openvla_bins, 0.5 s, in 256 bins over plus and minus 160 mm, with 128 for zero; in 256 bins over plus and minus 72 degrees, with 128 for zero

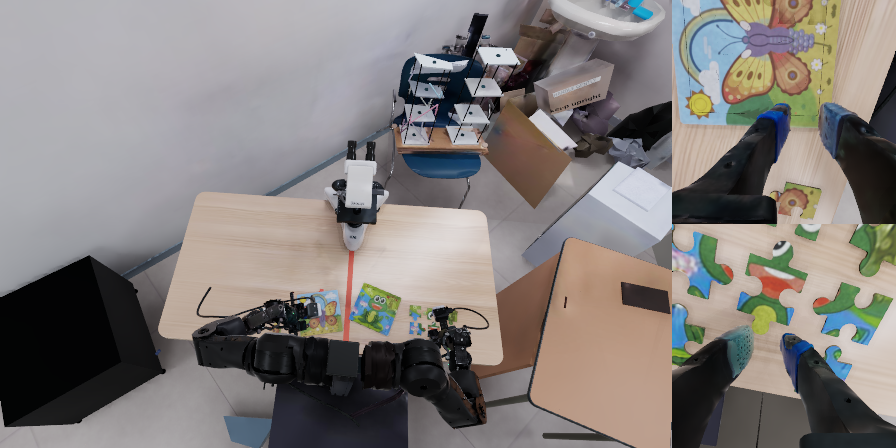R 344 383 1247, -3 27 96, 98 -17 8, 21. L -99 326 1232, 41 36 84, 16 87 -46, 19. Camera 1319, 1 -46 -89

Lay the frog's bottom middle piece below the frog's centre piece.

24 98 141 128 103 77 58 128 128 128 128 128 128 55
